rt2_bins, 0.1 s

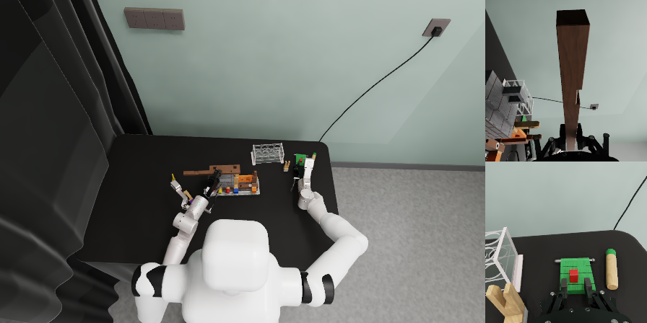R 664 -331 36, 95 -6 -30, -6 -100 0, 24. L 473 82 238, 91 -42 1, -1 0 100, 14. Camera -137 -11 1309, 53 0 -85, 3 -100 3

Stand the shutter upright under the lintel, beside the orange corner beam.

0 132 128 126 128 128 128 166 128 128 128 128 128 128 255
